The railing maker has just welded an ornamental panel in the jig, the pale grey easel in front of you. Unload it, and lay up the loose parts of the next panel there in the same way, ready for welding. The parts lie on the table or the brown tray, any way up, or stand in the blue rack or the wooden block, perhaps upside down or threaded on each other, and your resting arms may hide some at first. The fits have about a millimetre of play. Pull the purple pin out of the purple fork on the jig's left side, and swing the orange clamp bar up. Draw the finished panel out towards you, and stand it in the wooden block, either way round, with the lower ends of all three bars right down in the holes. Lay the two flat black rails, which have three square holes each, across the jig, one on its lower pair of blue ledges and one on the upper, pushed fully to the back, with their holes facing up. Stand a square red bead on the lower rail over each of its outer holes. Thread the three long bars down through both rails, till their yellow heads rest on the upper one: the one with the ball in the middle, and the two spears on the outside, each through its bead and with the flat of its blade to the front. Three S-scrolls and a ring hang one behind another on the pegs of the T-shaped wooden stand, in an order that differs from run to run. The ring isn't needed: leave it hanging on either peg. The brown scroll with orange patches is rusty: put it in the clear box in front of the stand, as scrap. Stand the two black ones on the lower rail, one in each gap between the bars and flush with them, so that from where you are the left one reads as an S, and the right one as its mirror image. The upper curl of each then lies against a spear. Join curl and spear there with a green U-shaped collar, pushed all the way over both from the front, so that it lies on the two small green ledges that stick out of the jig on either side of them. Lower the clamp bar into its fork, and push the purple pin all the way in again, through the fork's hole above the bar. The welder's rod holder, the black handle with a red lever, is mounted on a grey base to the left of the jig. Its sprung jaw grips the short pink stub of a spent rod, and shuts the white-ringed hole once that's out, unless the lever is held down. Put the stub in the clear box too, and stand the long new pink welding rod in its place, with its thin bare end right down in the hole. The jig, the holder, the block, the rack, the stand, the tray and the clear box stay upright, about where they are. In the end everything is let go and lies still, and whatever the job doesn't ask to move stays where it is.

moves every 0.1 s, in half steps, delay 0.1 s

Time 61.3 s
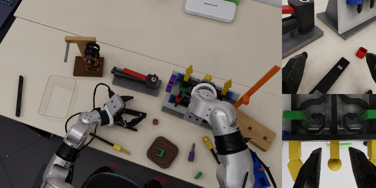C569 R547683327524578558407500538038e551654260 L498721321587534537543486411082e436707265

R503504503
R501500502501502502467
R501498502501502502467
R501498502501502502481
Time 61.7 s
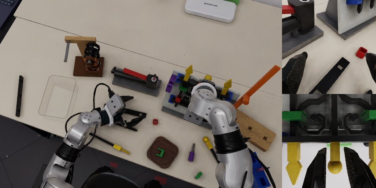C569 R547683327524578558407500538013e551654260 L498721321587534537543486411082e436707265

R501500502501500502494
R501498502501500502494
R501498502500500500494
R499496498
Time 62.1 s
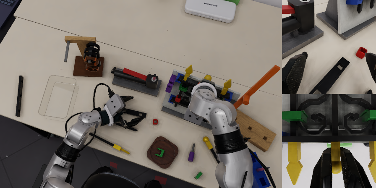C569 R547683327524578558407500538013e551654260 L498721321587534537543486411082e436707265

R498492494501502502490
R490484478
R484478463
R479474455
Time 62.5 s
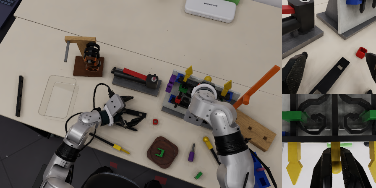C569 R546681324524578558408500538013e553654258 L498721321587534537543486411082e436707265

R478474453
R485474444502498512490
R498476432503496520490e539480432
R521474418509498529490e547482402
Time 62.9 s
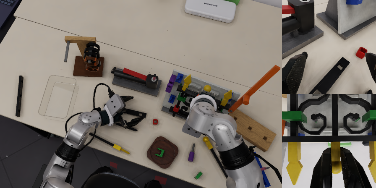C569 R547677314523578558408497540013e558653249 L498721321587534537543486411082e436707265

R529476412511496534490
R556476426528506530490
R572472446543516523490
R590472443540518498490
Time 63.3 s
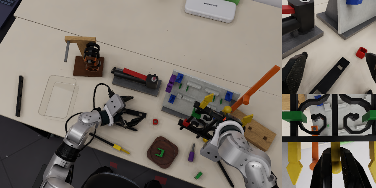C569 R559675298514574566414476545013e564651228 L498721321587534537543486411082e436707265

R600470435531514480490
R608490452512508464490
R617516471499508456490
R608540526496512461490
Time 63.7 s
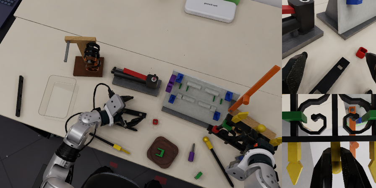C569 R577673289530562572413486548013e562650214 L498721321587534537543486411082e436707265

R606544563502520465490
R584538584510520475490
R580528573511522479490
R558524540510518486490
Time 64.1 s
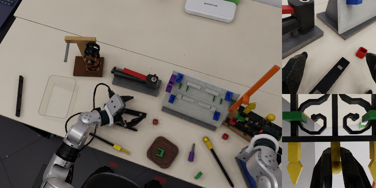C569 R590683302544557570416499554013e565655223 L498721321587534537543486411082e436707265

R539524513507512491490
R525510497506508493490
R511496502505502496490
R504488505
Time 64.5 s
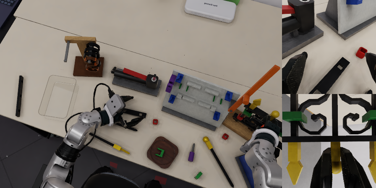C569 R594688303549554568419501558013e566658227 L498721321587534537543486411082e436707265

R505490502
R505490502
R505490502
R507488502
R505488502
R507490502
R507488502
R507488502
R505490502
R507488502
R507488502
R507488502
R507488502
R506490504506504498490
R507490506506504498490
R507492506506504498490
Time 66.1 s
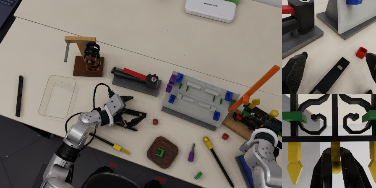C569 R593688304549554569418501558013e566658227 L498721321587534537543486411082e436707265

R507494502505502496490
R511492500505502496490
R508490499
R508490499
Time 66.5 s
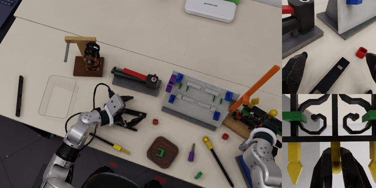C569 R593688304549553569418501558013e566658227 L498721321587534537543486411082e436707265

R508490499
R508490499
R510490498
R510488498
R510488498
R510490498
R510490498
R508488499
R510490498
R508490499
R508490499
R510490498
R510490498
R510490498
R510488498
R511488500
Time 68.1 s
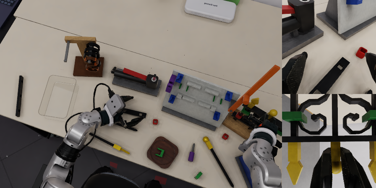C569 R594688304550553569418501558013e566658227 L498721321587534537543486411082e436707265

R509490501
R507490502
R503492501
R503492501
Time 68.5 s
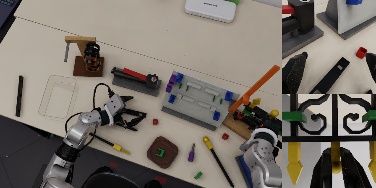C569 R594688304550553569419502558013e566658227 L498721321587534537543486411082e436707265

R503492501
R505492502
R504492500
R504492500
R504494499
R502500499
R501504502
R501508502
R501510502
R501514502
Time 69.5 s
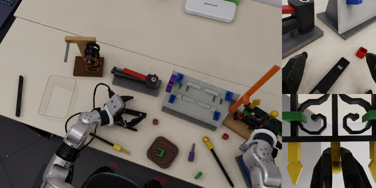C569 R594690304550552569419501559013e566659227 L498721321587534537543486411082e436707265

R501514502
R503514501
R503514501
R502518499
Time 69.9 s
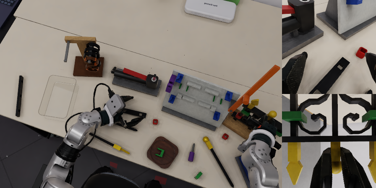C569 R594692304550552569419501558013e566660227 L498721321587534537543486411082e436707265

R504516499
R502514499
R503516501
R502512499
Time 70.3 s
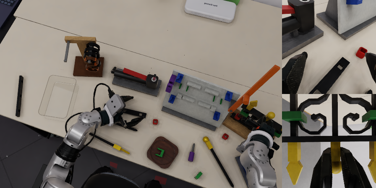C569 R594694304551551570419500559013e567660227 L498721321587534537543486411082e436707265

R500500500500500500490
R500500500
hold
hold
R500502500500500500522 L490502502500512513488
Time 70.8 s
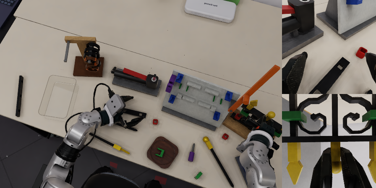C569 R594694304551550570419500559013e567660227 L498721321587534537543486411082e436706266

R502502499500500500522 L482504503502524527488
R494492489500502500516 L471508502502538540475
R487482477 L468512499500544547481
R478480470 L460514500500550553479
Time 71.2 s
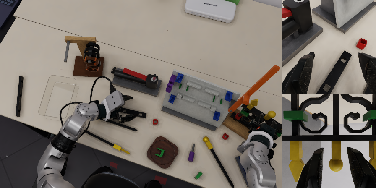C569 R594692302552550569419501559033e566659225 L494721322584550520525497403053e433699274

R472482472 L455514500500552558487
R479492484 L451516501500552558494
R485502495 L453518500499550556500
R496506500 L456516501501542549500
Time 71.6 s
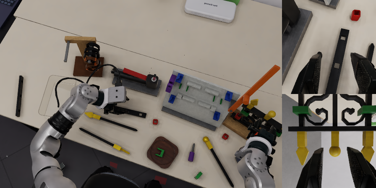C569 R591689299551550570419501559033e566657222 L488721322566575496492501400041e433688285

R498506501 L456514503501538544500
R500504500 L470508505502522527500
R499504498 L481504507500508513500
R501504497 L493500505
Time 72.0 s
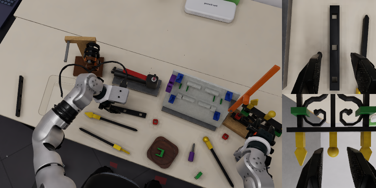C569 R590690299551550570419501558033e566657222 L483724321549586485474498403041e436682290

R501504497 L496494508
R501504497 L498492507
R501504497 L499492509
R501504497 L499492509
L499492509
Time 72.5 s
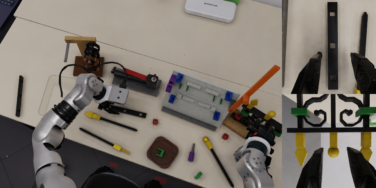C569 R590690299551550570419501559033e566657222 L482724321549586485474498403041e436682290

L499492509
L499492509
L499492509
L499494509
L500494506
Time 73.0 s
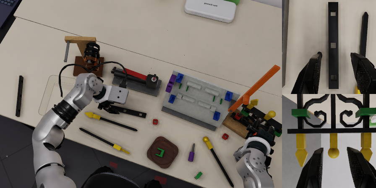C569 R590690299551550570419500559033e566657222 L482724322549586485475498403041e436682290

L500496504
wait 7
L508514497
L513528495
L512530493
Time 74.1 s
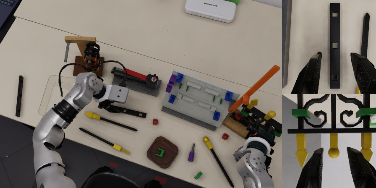C569 R590690299551550570419500559033e566657222 L484724322550586486475499403041e437683290

L510530492
L508526493
L509526495e505498502
L507524495e503496503
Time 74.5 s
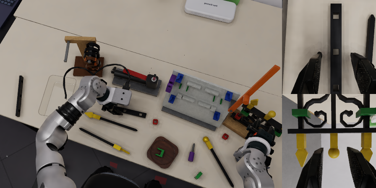C569 R590690299551550570419500559033e566657222 L485728322549586487475500403041e438684290

L507516491
L508514493
L510514492
L511514494
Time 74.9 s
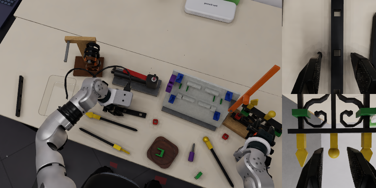C569 R590690299551550570419500559033e566657222 L486731322548587487475499403041e438684290

L506510493
L502508495
L500506496496500501468
L500504496496500501468
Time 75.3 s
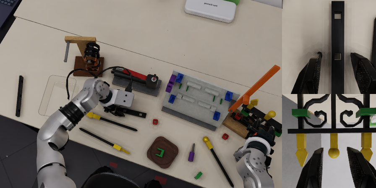C569 R590690299551550570419500559033e566657222 L486731322549586487475499403027e439684290

L500504496498500501482
L501502497500500500492
L503502497500500500492
L500502496498500501492
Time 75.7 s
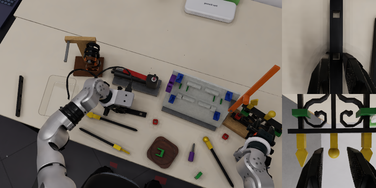C569 R590690299551550570419500559033e566657222 L486732322548587487476499403018e439684290

L501502497
L500502496
L501502497
L503502497
L501502497
L501502497
L503502497
L503502497
L501502497
L503502497
L503502497
L501502497
L503502497
L503502497
L503502497
L503502497
L503502497
L501502497
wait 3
R477522496501492508500 L501482497
R452542490503486518500 L502460499499500498490
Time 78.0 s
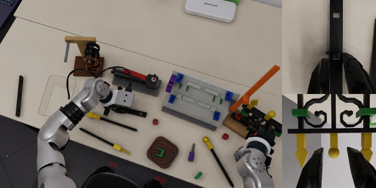C569 R590691299551551570419500559033e566657221 L486731322548587487476498403018e439684290

R419560494505476537494 L517452489498500490490
R398564501505470549494 L534456481497498480490
R383548507507470566493 L561460469493496469490
R377530507509472576500 L577464461491494463490
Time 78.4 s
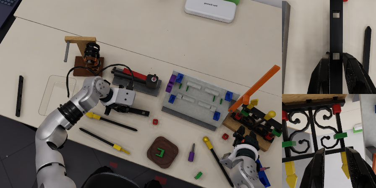C569 R575701298525559577415476546026e565657218 L491724319555582486477499403018e439684290

R364512491513474581500 L598460453485490461490
R355504473515476580500 L607454450481488460490
R355504471518480578500 L606452448475486467490
R353510478520482578500 L601454450472486472490
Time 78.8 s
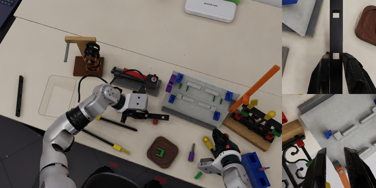C569 R552702295487554583430435531025e565657217 L510717310574565482482494402018e444688289

R376516495516488571500 L587462457474488482490
R398520508513492563500 L576464463477490489490
R443514508508498538500 L544478480486492497490
R477510500502500516500 L515492490491496499490
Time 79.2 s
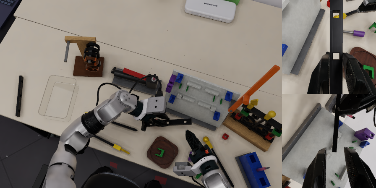C569 R534704296465537586458412520025e566662219 L524711303580556478487481403018e452690289

R494504496
R489504493 L502498495
R489504493 L502498495
R489504493 L502498495
R489504493 L502498495
R489504493 L502498495
R490504495 L502496495
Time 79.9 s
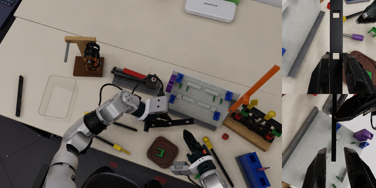C569 R534704296466536587458411521025e566664220 L524711304580557480489481403018e454690289

R492504495 L502496495
R492504495 L502496495
R492502496 L502496495
R492502496 L502496495
R492502496 L502498495
R492502496 L502498495
R492502496 L503498497
R492502496 L501498497
R492502496
R494502496 L501498497
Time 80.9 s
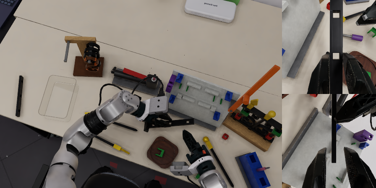C569 R534704296465536586459411521025e566664220 L524711304580556479488480403018e454690289

R497502497
hold
hold
hold
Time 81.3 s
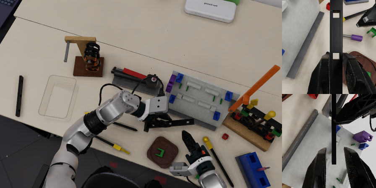C569 R533704295465536586459411521025e566664221 L524711304580556479488480403018e454690289

R496504512
R494506524
R495510532501500497500
R497508531
R500504523
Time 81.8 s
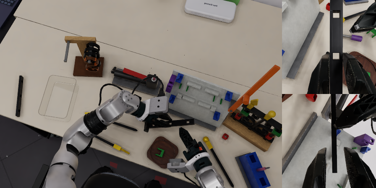C569 R531706299463536586461410521025e567667223 L524711304580556479488480403018e454690289

R501502519
R499502520503500497500
R497502520
R500502517
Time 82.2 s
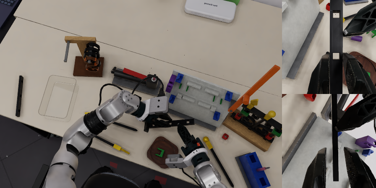C569 R530708302464536586461410521025e567670226 L524711304580556479488480403018e454690289

R499502515
R497500516
R497498516
R500498511
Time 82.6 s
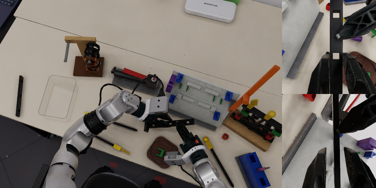C569 R530708304464536586460411521025e566672228 L524711304580556479488480403018e454690289

R503496508
R501496504502500499475
R499496503502500499475
R499496503502500499489
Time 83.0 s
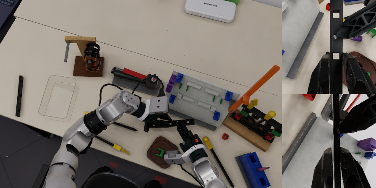C569 R529708304463535586460410520008e566672228 L524711304580556479488480403018e454690289

R501498502499500498493
R501498502499500498493
R501498502500500500493
hold
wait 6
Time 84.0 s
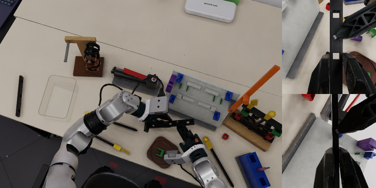C569 R529708304463536586460410520008e566672228 L524711304580556479488480403018e454690289

L500500500500500500514
L500500500500500500513
L500500500500500500509
R501496502
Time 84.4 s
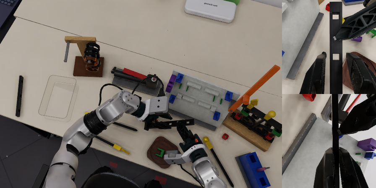C569 R530709304463536586460411521008e566672228 L525711304580556479488481403029e453690289

R501496502
R501498502
L484492504
L469482507
L457474510
L456472508
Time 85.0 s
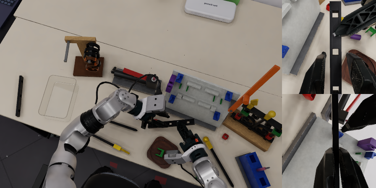C569 R530709305464536586460411521008e566672228 L520708305580556479487481403029e450689290

R515498501500510511493 L450466510
R531498503498522524493 L445462512
R548498503495532538493 L462476508
R555498503493538543493 L485488501
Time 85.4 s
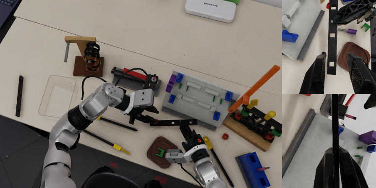C569 R534708305469533589473407525008e566672227 L512702307580556479488481403029e445686291

R557496504494540547493
R555496505494540547493
R548498508496532540493
R540498511497526531493
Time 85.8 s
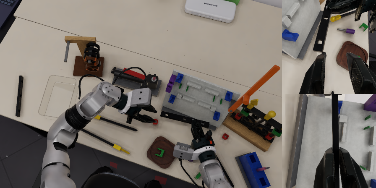C569 R544708306482530594505405531008e566672225 L512702307580555478487481403029e444685291

R526504518500514517493
R515510522499506509493
R508508516
R505504507
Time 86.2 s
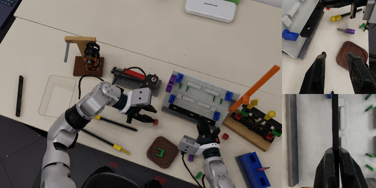C569 R548708309487529595514406531008e566674226 L512702307580555478487480403029e444685291

hold
hold
hold
hold
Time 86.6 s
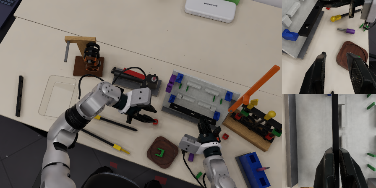C569 R548709309486529595514406531008e566674227 L512702307580555478487480403029e444685291

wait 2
R499498503502498499493
R500496504
R501498508
R502502512
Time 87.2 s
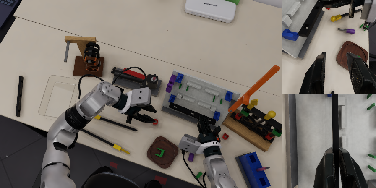C569 R547709310486529595514406531008e566674227 L512702307580555478487480403029e444685291

R504504511
R506504511
R506506511
R506506511
